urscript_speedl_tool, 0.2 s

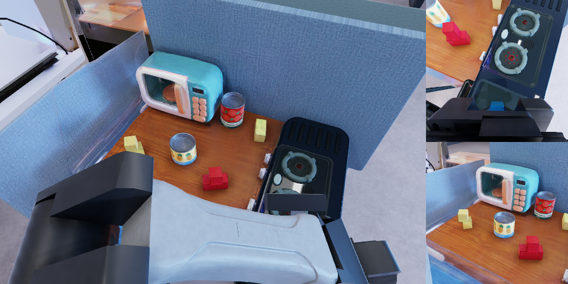R 127 547 128, 1 87 49, 100 0 -1, 25. Camera 592, 0 79 62, 100 0 0

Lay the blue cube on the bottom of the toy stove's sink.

speedl(in_tool([-0.013, 0.017, 0.029, -0.01, 0.00, 0.00]), a=5)
rq_move(205)
